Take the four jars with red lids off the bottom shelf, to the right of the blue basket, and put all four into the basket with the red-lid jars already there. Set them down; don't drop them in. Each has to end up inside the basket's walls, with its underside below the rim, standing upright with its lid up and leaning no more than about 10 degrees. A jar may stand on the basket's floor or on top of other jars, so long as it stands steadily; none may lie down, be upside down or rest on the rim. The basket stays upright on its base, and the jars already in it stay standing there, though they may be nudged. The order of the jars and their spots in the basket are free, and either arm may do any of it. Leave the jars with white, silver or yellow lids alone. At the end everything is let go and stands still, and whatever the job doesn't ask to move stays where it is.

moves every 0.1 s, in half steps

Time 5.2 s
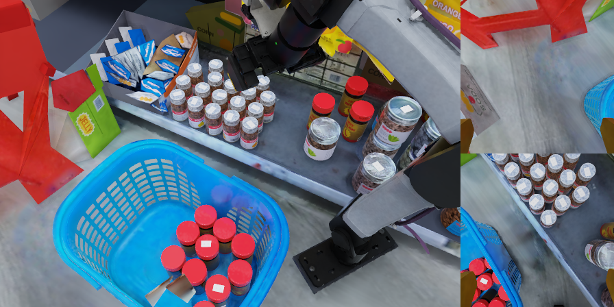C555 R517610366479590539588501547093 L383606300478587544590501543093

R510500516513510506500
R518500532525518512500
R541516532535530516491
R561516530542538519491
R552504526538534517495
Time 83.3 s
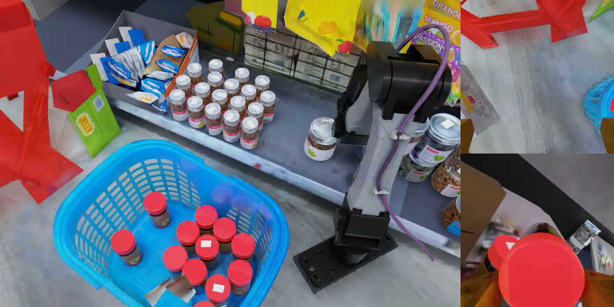C555 R610649403589499545534437430050 L383606300478587544590501543093

R487502509497494501490
R484502510497494501490
R487502509
R485502509497494501490
R487502509498494499490
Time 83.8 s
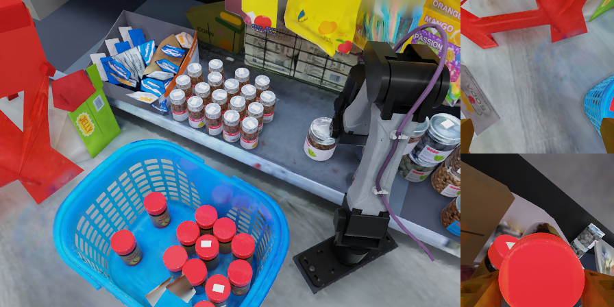C555 R608649405588499547536437431050 L383606300478587544590501543093

R490502507
R493502506
R494502504
R497502503
R497502503
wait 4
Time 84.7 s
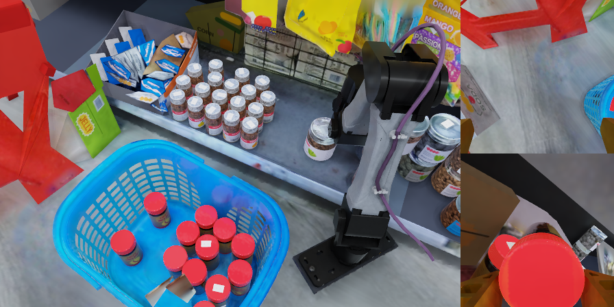C555 R607649405587499549537436432050 L383606300478587544590501543093

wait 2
R500490500506500501490
R501478498515500500490
R499468497521500498490
R500458496527500499490
R502460496527500499490
R506460496524500500490
R512460499522498499490
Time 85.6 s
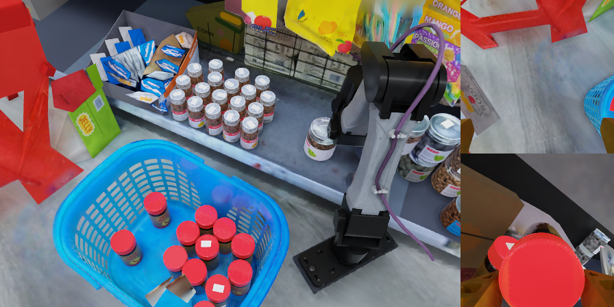C555 R606649407586498552539437433050 L383606300478587544590501543093

R517460501522496499490
R518462499522496499490
R518462499521498498490
R516464499519498498490
R518466495518502499490
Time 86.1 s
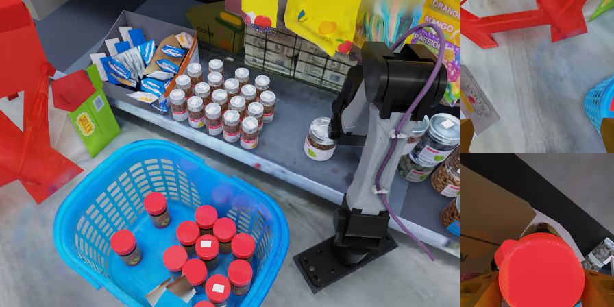C555 R604649409581497558544437436050 L383606300478587544590501543093

R522468490518506499490
R525468485518510499490
R527468484517512501490
R528468482518512499490
R528468482518512499490
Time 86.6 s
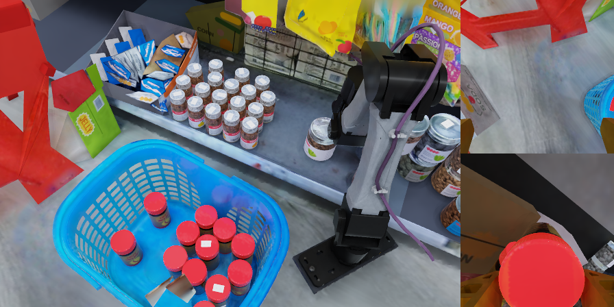C555 R604649410580497560546437437050 L383606300478587544590501543093

R528468482518512499490
R526468481517512501490
R521470483517512501490
R512470488517508501490
R504470491515506500490
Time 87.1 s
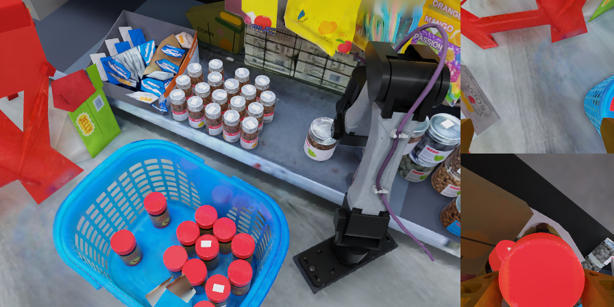C555 R606649409581497558544438436050 L383606300478587544590501543093

R503470493515504500490
R502470495513504500490
R502470496513502500490
R501472498514502498490
R498472499512500497490
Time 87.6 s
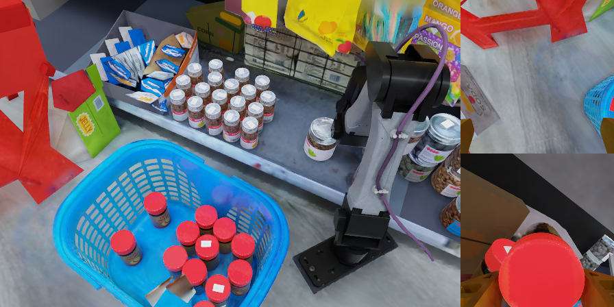C555 R607649408583497556543438434050 L383606300478587544590501543093

R498472499512500497490
R498472499512500497490
R498474499512500499490
R497478501512500499490
R497482501510498498490
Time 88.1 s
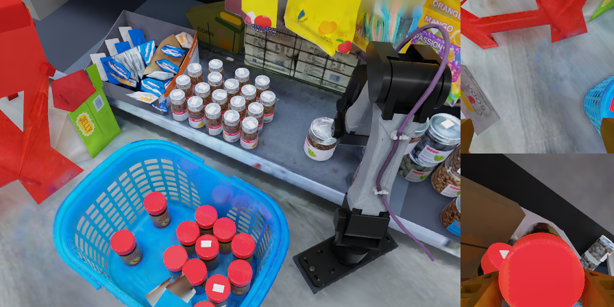C555 R607647408583496556543440433050 L383606300478587544590501543093

R499486502508498497490
R499486502507498499490
R497486501507498499490
R499486502507498499490
R499486502507500499490
R500486500507500499490
R500486504508496497490
R500484509508492497490
R500484515508488497490
R501484518508484497490
R500486515508486497490
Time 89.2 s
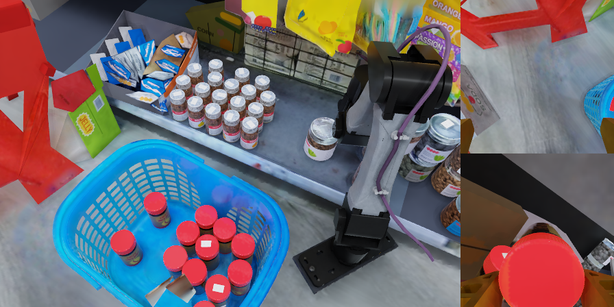C555 R607647409581496559544439434050 L383606300478587544590501543093

R498488514506488496490
R497496512501490498490
R499504511498492499490
R501504507498494499490
R501510507494496499490
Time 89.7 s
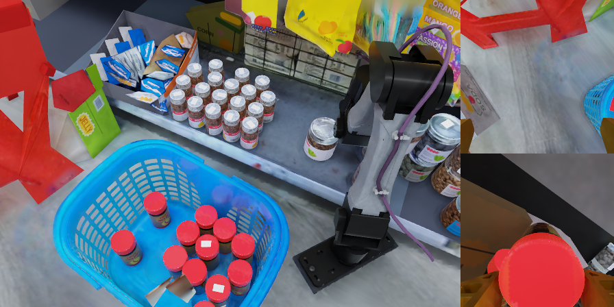C555 R607647410579495561546439435050 L383606300478587544590501543093

R501518507491496500490
R501522507488496501490
R501528507484496501490
R501534507481496502490
R501534507481496502490
R501534507481496502490
R501534507481496502490
R501534507481496502490
R501534507481498502490
R500534504481498502490
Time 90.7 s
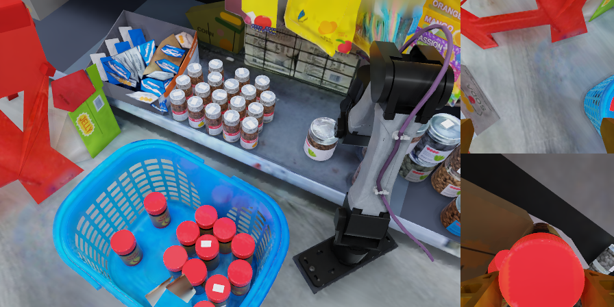C555 R607647411578495562547439436050 L383606300478587544590501543093

R500534504481498502490
R500534504481500502490
R501532503481500502490
R500526500486500502490
R500518500490500502490
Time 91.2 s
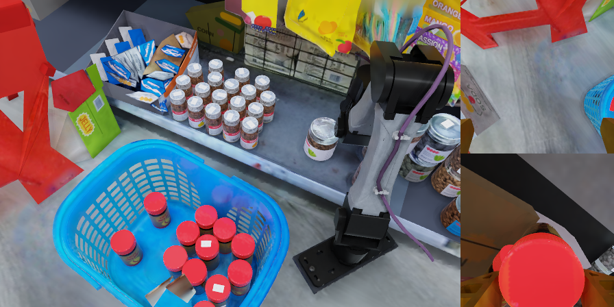C555 R607649411578498563548437439050 L383606300478587544590501543093

R501518498491500500490
R501518498491500500490
R499516497491500500490
R499516497493500501490
R499516497493500501490
R499514497493500501490
R499514497493500501490
R499514497493500501490
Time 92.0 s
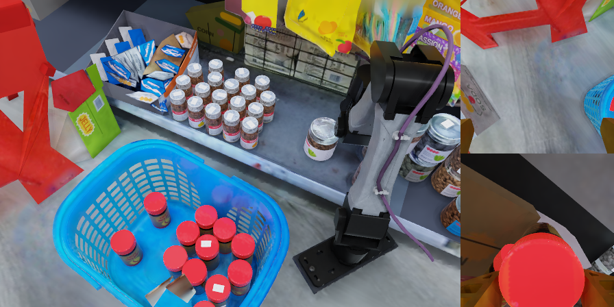C555 R607649411578499563548436440050 L383606300478587544590501543093

R499514497493500501490
R499514497495500502490
R499514497
R499512497
R499512497
R499512497
R493512497496502500490
R486510496496504500490
R481510494496508500490
R476510491496510500490
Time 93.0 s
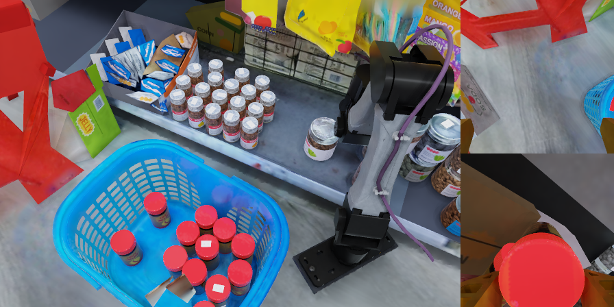C555 R607649411578500562547436440050 L383606300478587544590501543093

R468508492497510501490
R465508491497510501490
R465508491497508501490
R465508491497508501490
R465508491498508499490
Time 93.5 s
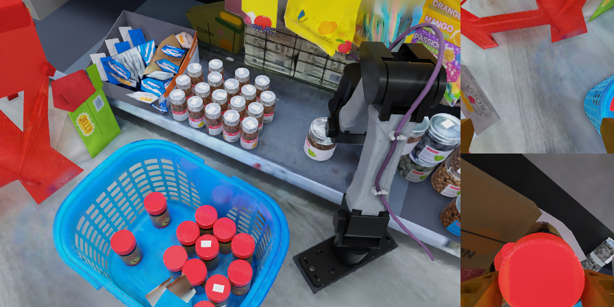C555 R602649410581500558545436437050 L383606300478587544590501543093

R464508492498508499490
R462508492498506499490
R464508492497506501490
R464508492
R462508492
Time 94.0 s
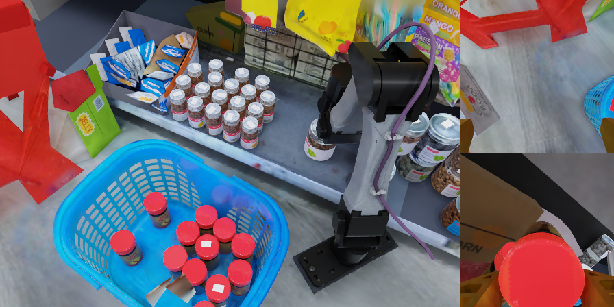C555 R596649409583500556542435437050 L383606300478587544590501543093

R462506492498504499490
R462506492
R462506492500504500490
R463508490
R463508490
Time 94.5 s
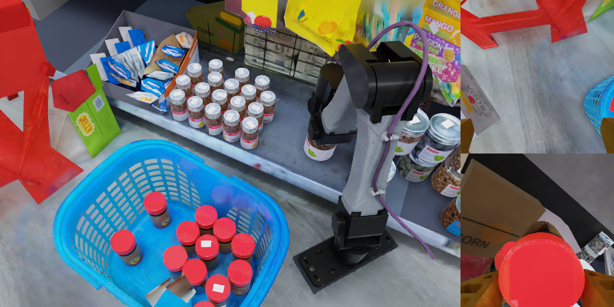C555 R591649408584500554541435436050 L383606300478587544590501543093

R464508492
R467508491
R468508492
R472504494502500501490
R476498495506500501490
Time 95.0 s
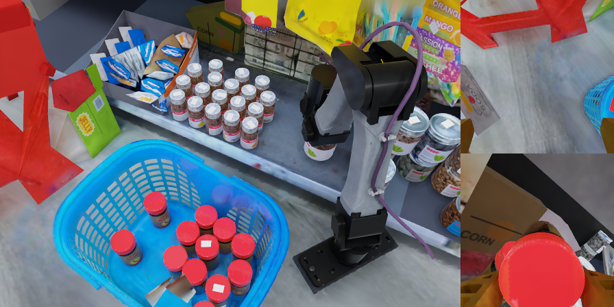C555 R587649407584500554541435436050 L383606300478587544590501543093

R482490496512500503490
R484482497520500505490
R486476496524500505490
R486472496528498506490
R488474497526498505490
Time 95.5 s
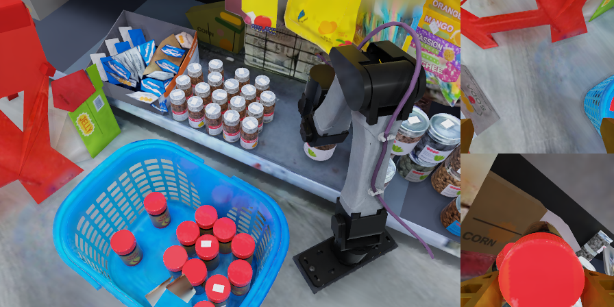C555 R586649407584499554541436435050 L383606300478587544590501543093

R491476496524500505490
R491476496524500505490
R491476496524500505490
R491476496524500505490
R493476497524500505490
R495478498522500505490
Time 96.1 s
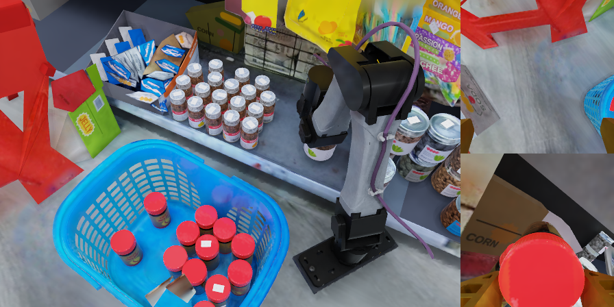C555 R584649407583499555542437435050 L383606300478587544590501543093

R497476497522502505490
R500478496520502505490
R502478496520502505490
R503482497516502503490
R503484497514502504490
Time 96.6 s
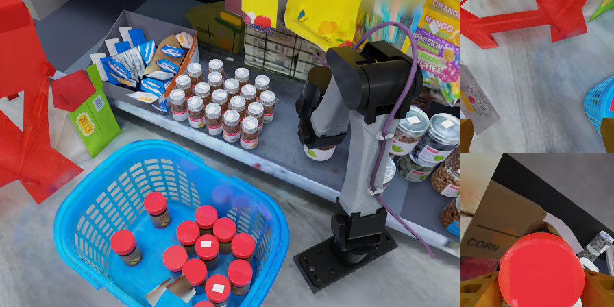C555 R584648407583497555543440432050 L383606300478587544590501543093

R503486499512502503490
R503486499510500502490
R502488501510500502490
R502488501510500502490
R502488501510500502490
R502488501510500502490
R500488500510500502490
R499488502510500502490
R499488502510500502490
R500488500510500502490
R500488500510500502490
R499488502508500502490
R500488500508500502490
R500488500508500502490
R500488500508500502490
R514488489496506494490
R530486477482514485490
R537488466470518480490
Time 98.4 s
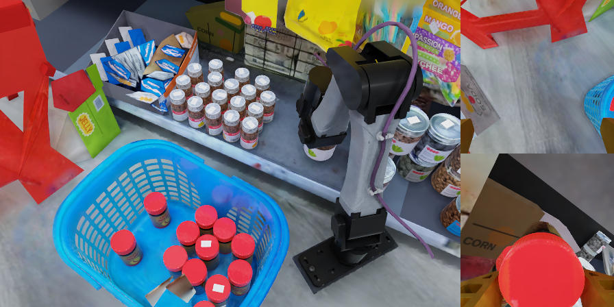C555 R585647406584497554541438433050 L383606300478587544590501543093

R545488459460522477490
R539494452454520477490
R533500447448518479490
R509500442447504482490
R489502438445492486490
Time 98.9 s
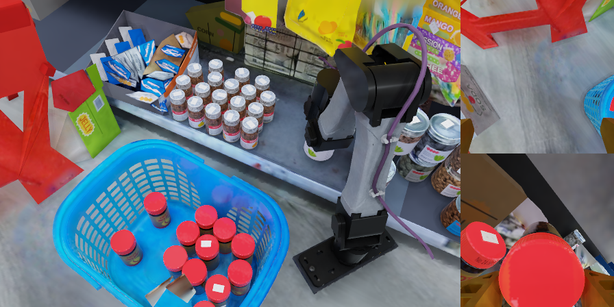C555 R590647400589498546527422444050 L383606300478587544590501543093

R455500449451476491490
R429512468452464495490
R436534486452466495490
R435546503452464498490
R426550517460460501490
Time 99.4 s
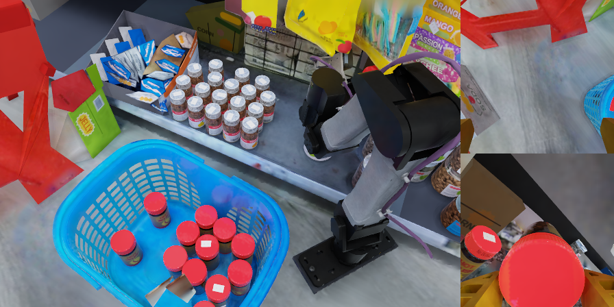C555 R581639394581500559537421450050 L383606300478587544590501543093

R425542521464460501490
R422546522464458506490
R414544525465456508490
R425546519464462506490
R423550515462462507490
